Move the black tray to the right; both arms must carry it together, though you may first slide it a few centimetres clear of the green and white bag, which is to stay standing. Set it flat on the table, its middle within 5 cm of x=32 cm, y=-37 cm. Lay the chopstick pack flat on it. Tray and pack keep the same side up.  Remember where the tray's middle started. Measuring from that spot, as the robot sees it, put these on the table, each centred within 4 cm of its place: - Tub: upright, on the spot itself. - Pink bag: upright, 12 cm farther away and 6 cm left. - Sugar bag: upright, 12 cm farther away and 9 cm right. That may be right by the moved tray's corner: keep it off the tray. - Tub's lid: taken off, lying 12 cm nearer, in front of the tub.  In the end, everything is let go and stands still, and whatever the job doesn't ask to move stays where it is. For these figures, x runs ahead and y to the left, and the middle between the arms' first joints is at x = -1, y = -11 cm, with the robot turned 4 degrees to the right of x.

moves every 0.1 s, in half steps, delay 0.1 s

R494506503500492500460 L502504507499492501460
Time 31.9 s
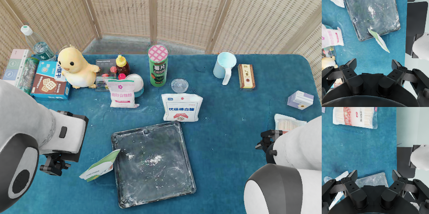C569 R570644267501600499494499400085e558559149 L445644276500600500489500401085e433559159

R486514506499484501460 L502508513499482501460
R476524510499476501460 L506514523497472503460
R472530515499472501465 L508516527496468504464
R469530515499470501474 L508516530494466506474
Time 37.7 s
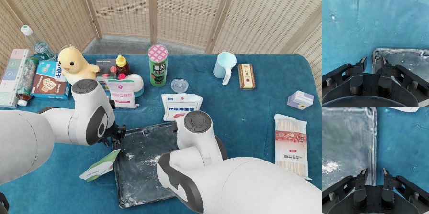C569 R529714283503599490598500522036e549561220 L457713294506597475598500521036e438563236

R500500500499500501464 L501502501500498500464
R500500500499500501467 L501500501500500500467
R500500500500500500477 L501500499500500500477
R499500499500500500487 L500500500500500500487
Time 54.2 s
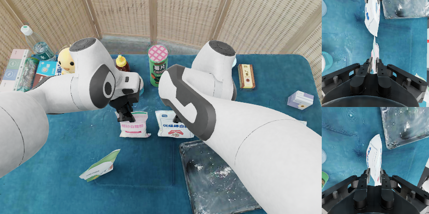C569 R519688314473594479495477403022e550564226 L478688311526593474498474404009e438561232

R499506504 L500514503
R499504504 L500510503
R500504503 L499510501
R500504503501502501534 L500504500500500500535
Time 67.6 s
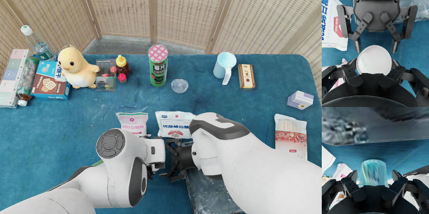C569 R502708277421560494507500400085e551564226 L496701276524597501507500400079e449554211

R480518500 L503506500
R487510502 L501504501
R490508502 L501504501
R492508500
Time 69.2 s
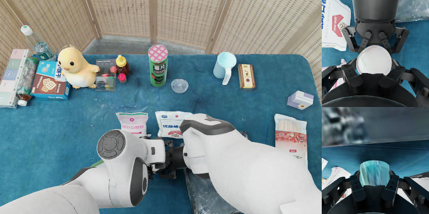C569 R496712277420560495507501400059e548568230 L497703276524597502507500400079e449555213

R497502497
R497502497
R497502497 L501490501
R497502497 L501482501
R497502497 L500468500
R500504500 L503458500500502500490
R504510499 L504452490500512500490
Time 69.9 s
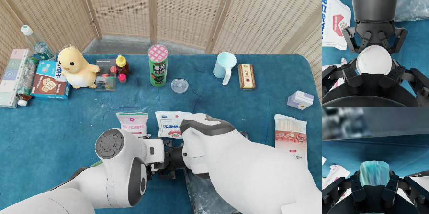C569 R496712276420560494508501400059e548567230 L497698276524597501505500400079e449554208

L497460477500520500490
L489486459500528500490
L493500449500532500490
R501502501500502500527 L497508442499534501490
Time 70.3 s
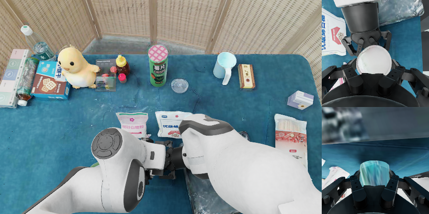C569 R496712276420560494508501400059e548568231 L497694268524597496485500401079e448552197

R501502501500502500527 L496504446500534500490
R503502500500500500527 L495502448500532500490
R501498501500500500519 L496504446500532500490
R520480505500500500510 L495510451500534500490
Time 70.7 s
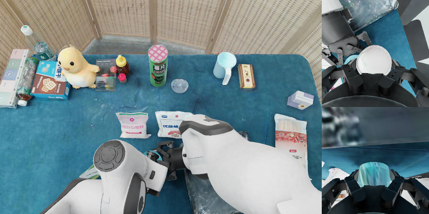C569 R496713276420560494508501400084e549567230 L497695257522597490460500408079e447552192

R541466503 L498514456500534500490
R559454505 L495518470500528500490
R561454500 L495520479500522500490
R558458500 L496522487500522500490
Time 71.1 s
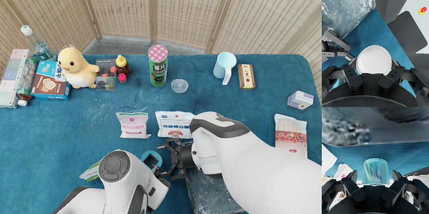C569 R506706278420560495508501400085e553564225 L497699250519597486440500420079e447552192

R532474498 L496514493500512500490
R535476498 L497516494500512500490
R545472496 L497522494500518500490
R566458500 L497532492499522501490
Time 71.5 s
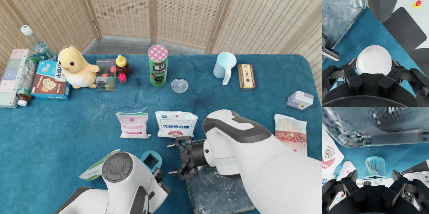C569 R515700278421561494508501400085e557560220 L497702248518597483430500428079e448552197

R545468499 L497522500500512500490
R538478495 L497520500500512500490
R541478498 L494522497500520500490
R555466503 L496530496499520501490
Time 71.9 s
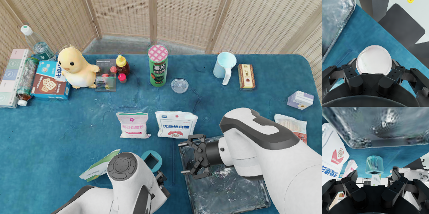C569 R524694278421561494508501400085e561558215 L496708247515597481421500438079e450553204

R544470501 L499522501501512501490
R525484497 L496516501501510501490
R520488497 L496514499500512500490
R525484500 L496516499500510500490
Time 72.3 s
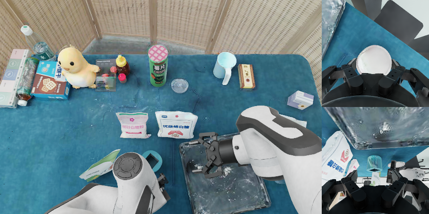C569 R532690278421560494508501400085e563557212 L496712246513597479416500446079e452555211

R521486498 L496512501500506500490
R508494497 L494512500
L496512501
L497516503
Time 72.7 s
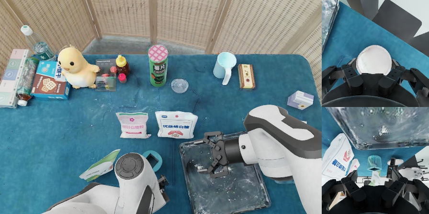C569 R535688278420560494508501400085e564556210 L496714246512597479414500448079e453556215

L497512503
L496510501
L496510501
L496508501500500500514
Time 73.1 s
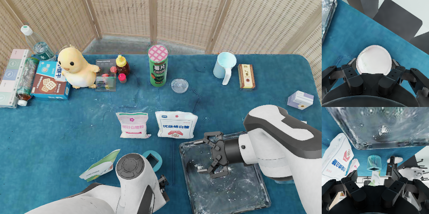C569 R535688278420560494508501400085e564556210 L496717246512597479414500448079e454557218

L497504503500500500506
L497500503500500500506
L496500501
L494500500
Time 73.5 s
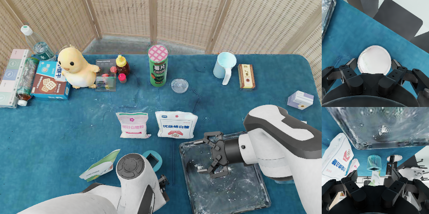C569 R535688278420560494508501400085e564556210 L497717246513597479414500449085e455558219

L496500501
hold
hold
hold
R521500504506496500461 L499478499
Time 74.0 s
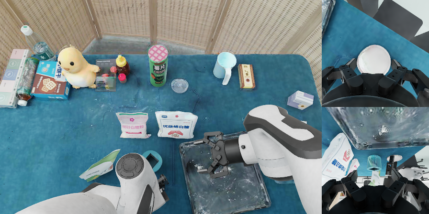C569 R535688278420560494508501400085e565556210 L496717247512597479414500449085e454557216

R544502506511492497461 L500454500
R564502509517488497465 L520438502503502497500
R568502507517486497474 L540442502504504496500
R557504507513488498484 L545458502503504494500
